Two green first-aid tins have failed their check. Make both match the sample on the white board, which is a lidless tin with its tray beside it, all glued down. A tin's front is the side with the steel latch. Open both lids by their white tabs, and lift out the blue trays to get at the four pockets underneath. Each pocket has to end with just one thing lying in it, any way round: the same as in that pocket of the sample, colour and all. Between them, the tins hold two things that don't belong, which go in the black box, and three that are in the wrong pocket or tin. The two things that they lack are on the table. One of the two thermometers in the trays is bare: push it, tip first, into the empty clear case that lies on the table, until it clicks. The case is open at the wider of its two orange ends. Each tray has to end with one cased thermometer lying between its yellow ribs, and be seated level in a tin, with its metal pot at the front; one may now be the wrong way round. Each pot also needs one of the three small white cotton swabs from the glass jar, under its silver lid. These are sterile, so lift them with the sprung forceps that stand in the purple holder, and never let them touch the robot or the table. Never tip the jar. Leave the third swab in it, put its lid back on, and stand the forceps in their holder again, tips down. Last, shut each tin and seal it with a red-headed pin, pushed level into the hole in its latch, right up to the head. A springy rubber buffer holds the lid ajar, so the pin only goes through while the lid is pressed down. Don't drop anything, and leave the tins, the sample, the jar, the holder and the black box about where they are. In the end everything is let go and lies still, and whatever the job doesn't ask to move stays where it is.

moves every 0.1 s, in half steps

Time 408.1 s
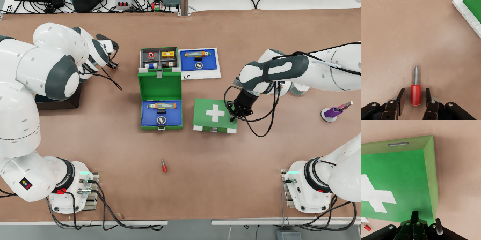C570 R558740336468585458594525477000e620594297 L405759423513597522586500448027e407616326

R510550502506494494500 L500500500500500500465
R510550502506494494500 L500500500500500500481
R510550502506494494500 L500500500500500500484
R510550502506494494500 L500500500500500500484
R510550502506494494500 L500500500500500500484
R510550502506494494500
R510550502506494494500
R510550502506494494500
R510550502506494494500
R510550502506494494500
R510550502506494494500
R510550502506494494500
R510550502506494494500
R510550502506494494500
R510550502506494494500
R510550502506494494500
R510550502506494494500
R510550502506494494500 L500476500
R510550502506494494500 L500452500
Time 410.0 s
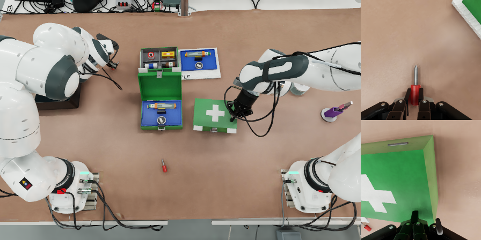C570 R558740336468585458594525477000e620594297 L405758424513597523586500448015e407615325

R510550502506494494500 L518416470500496500490
R510550502506494494500 L540388434
R510550502506494494500 L554390406496494498490
R510550502506494494500 L558404388494494496490
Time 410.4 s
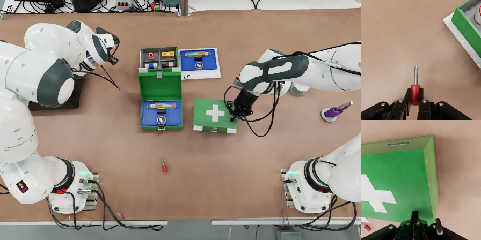C570 R558740336468585458594525477000e620594297 L410746422512596525586503450015e407609317

R510550502506494494500 L550422382492492496490
R510550502506494494500 L538434388492492498490
R510550502506494494500 L534440396494492500490
R510550502506494494500 L536440400496492498490
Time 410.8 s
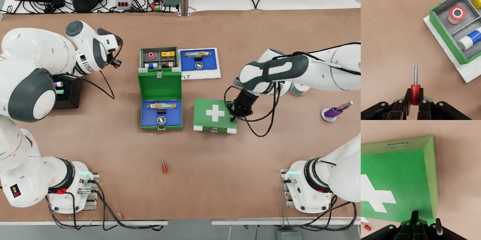C570 R558740336468585458594525477000e620594297 L416736411511596524588502452015e403600305

R510550502506494494500 L540442402496494498490
R510550502506494494500 L542442402496494496490
R510550502506494494500 L540448408496494494490e372452446
R510550502506494494500 L538456412496494490490
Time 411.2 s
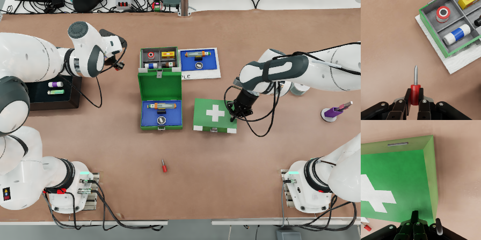C570 R558740336468585458594525477000e620594297 L421729403507597525589505455015e396594297

R510550502506494494500 L536460418496496488490
R510550502506494494500 L534460424496496488490
R510550502506494494500 L536460426496496490490
R510550502506494494500 L534460426496496492490
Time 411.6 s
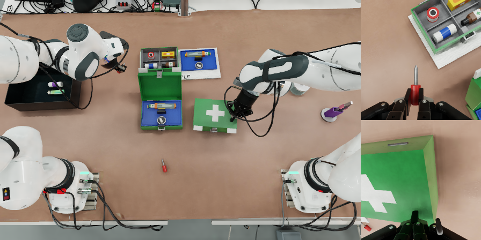C570 R558740336468585458594525477000e620594297 L426723395508596525590504457015e382591294

R510550502506494494500 L552440404496494494490
R510550502506494494500 L570416384496492494490
R510550502506494494500 L588408364498490494490
R510550502506494494500 L596406356498488494490
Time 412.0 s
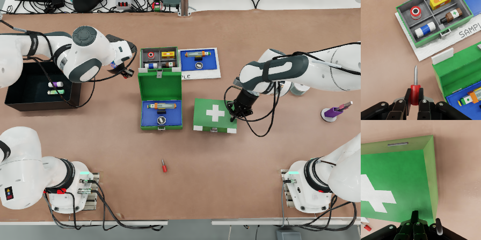C570 R558740336468585458594525477000e620594297 L437715383508597524592502460015e369589288

R510550502506494494500 L598448354500486496490
R510550502506494494500 L598490356500486498490
R510550502506494494500 L598528362502486502490
R510550502506494494500 L602548366502486504490
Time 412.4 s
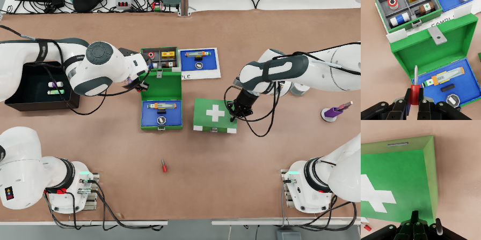C570 R558740336468585458594525477000e620594297 L456709359510597523594498466015e366589283

R510550502506494494500 L614554376502486504490
R510550502506494494500 L624556386504486504490
R510550502506494494500 L632556394504484504490
R510550502506494494500 L640552400504484504490
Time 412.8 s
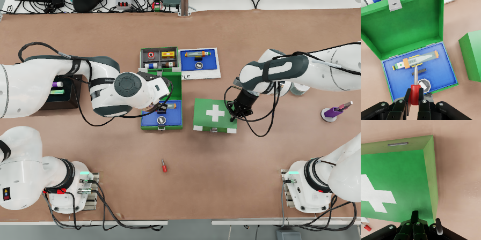C570 R558740336468585458594525477000e620594297 L474716340508597524596499472015e379589283

R510550502506494494500 L646550404504482504490
R510550502506494494500 L648552404502482502490
R510550502506494494500 L650552408502482502490
R510550502506494494500 L652552412502482504490
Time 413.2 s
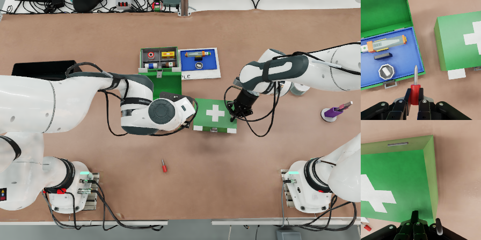C570 R558740336468585458594525477000e620594297 L496723324508597524598498478015e398592282

R510550502506494494500 L654550418502482504490
R510550502506494494500 L658550420504482506490
R510550502506494494500 L658554422504482504490
R510550502506494494500 L658560424504482504490
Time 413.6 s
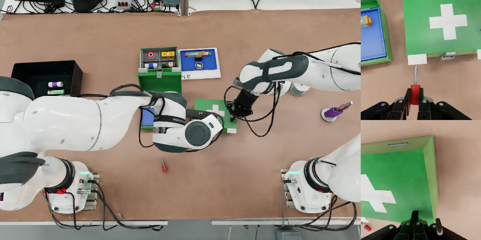C570 R558740336468585458594525477000e620594297 L519729311506597524599498484015e417600279

R510550502506494494500 L630596440504484504490
R510550502506494494500 L602632458504486504490e630610490
R510550502506494494500 L568636490504488504490e608602502
R510550502506494494500 L548626516504490504490
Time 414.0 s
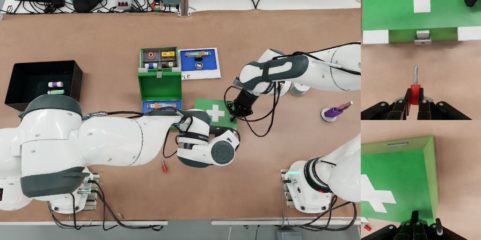C570 R558740336468585458594525477000e620594297 L533747303503597524599500489015e434613277

R510550502506494494500 L532578534504492502490
R510550502506494494500 L522534538504494500490
R510550502506494494500 L514502528504496498490
R510550502506494494500 L508488518
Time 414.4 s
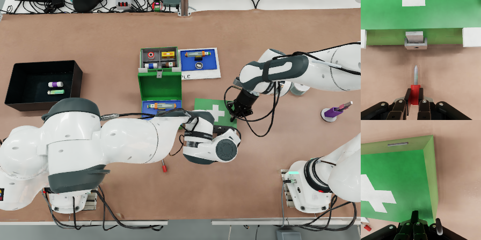C570 R558740336468585458594525477000e620594297 L537755308502597524600500491015e440621279

R510550502506494494500 L504488510
R510550502506494494500 L498490506
R510550502506494494500 L496494504
R510550502506494494500 L496494504
R510550502506494494500 L496494504
R510550502506494494500 L496494504
R510550502506494494500 L496494504
R510550502506494494500 L496494504
R510550502506494494500 L496494504
R510550502506494494500 L496494504
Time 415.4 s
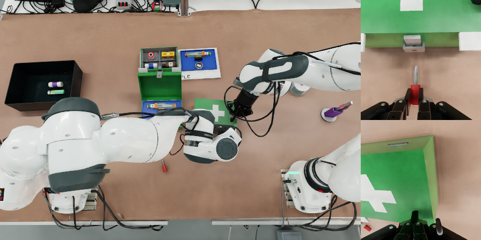C570 R558740336468585458594525477000e620594297 L537754308503597524600500491015e440621279

R510550502506494494500 L496494504
R510550502506494494500 L496494502
R510550502506494494500 L494496502
R510550502506494494500 L494496500
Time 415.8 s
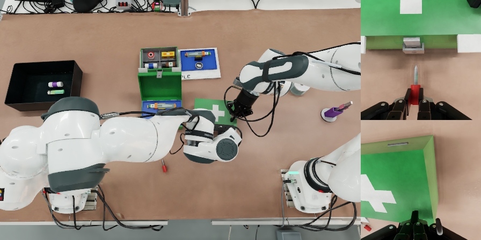C570 R558740336468585458594525477000e620594297 L538754309503597526600499491015e440620279

R510550502506494494500 L494498500
R510550502506494494500 L494500500
R510550502506494494500 L494500500
R510550502506494494500 L494500498
R510550502506494494500 L494502498
R510550502506494494500 L494500498
R510550502506494494500 L494500500
R510550502506494494500 L494500500
R510550502506494494500 L494500500
R510550502506494494500 L494500500
R510550502506494494500 L496500500
R510550502506494494500 L496500500
R510550502506494494500
R510550502506494494500
R510550502506494494500
R510550502506494494500
R510550502506494494500
R510550502506494494500
R510550502506494494500
R510550502506494494500 L498500504
R510550502506494494500 L500502510
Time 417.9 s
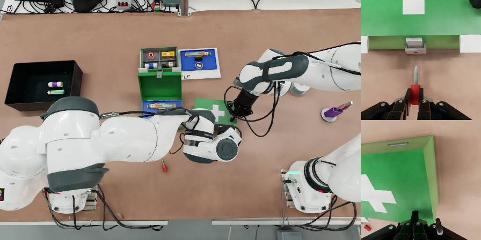C570 R558740336468585458594525477000e620594297 L537754309502597526600500491015e440620279

R510550502506494494500 L502502516
R510550502506494494500 L502502518
R510550502506494494500 L504502514
R510550502506494494500 L506502508
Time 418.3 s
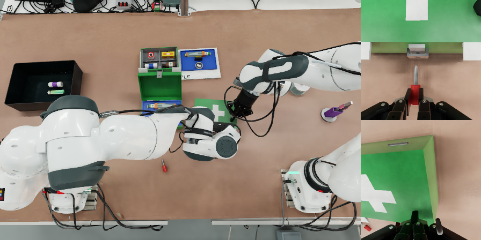C570 R558740336468585458594525477000e620594297 L536754311502597526600500493015e440620280

R510550502506494494500 L506502504
R510550502506494494500 L506502500
R510550502506494494500 L508502500
R510550502506494494500 L506502500
R510550502506494494500 L506502500
R510550502506494494500 L506502500
R510550502506494494500 L506502500
R510550502506494494500 L506502500
R510550502506494494500 L506502500
R510550502506494494500 L506502500
R510550502506494494500 L506502500
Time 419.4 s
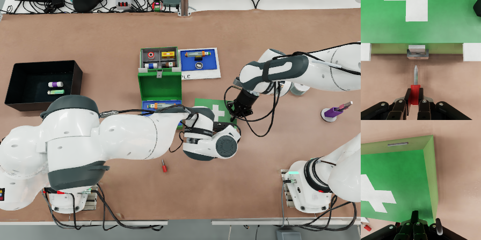C570 R558740336468585458594525477000e620594297 L536754311502597526600500492015e440620280

R510550502506494494500 L508502500
R510550502506494494500 L506502500
R510550502506494494500 L506502500
R510550502506494494500 L506502500
R510550502506494494500 L506502500
R510550502506494494500 L506502500
R510550502506494494500 L506502500
R510550502506494494500 L506502500
R510550502506494494500 L504502502
R510550502506494494500 L504502500
R510550502506494494500 L504502500
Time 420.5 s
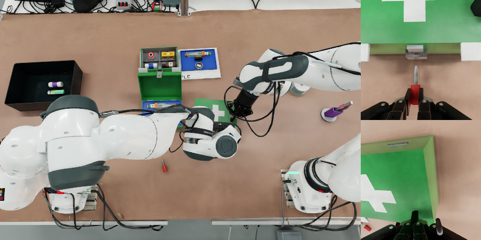C570 R558740336468585458594525477000e620594297 L537753311502597526600500491015e440620280

R510550502506494494500 L504502502
R510550502506494494500 L504504506
R510550502506494494500 L504504512
R510550502506494494500 L504504518
R510550502506494494500 L504504518
R510550502506494494500 L506504514
R510550502506494494500 L506506508
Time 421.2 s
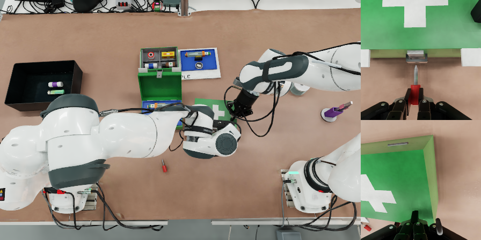C570 R558740336468585458594525477000e620594297 L537753313502597526600500491015e440620281

R510550502506494494500 L506506504
R510550502506494494500 L504506504
R510550502506494494500 L504506504
R510550502506494494500 L504506504
R510550502506494494500 L504506504
R510550502506494494500 L504506504
R510550502506494494500 L504506504
R510550502506494494500 L504506502
R510550502506494494500 L504504502
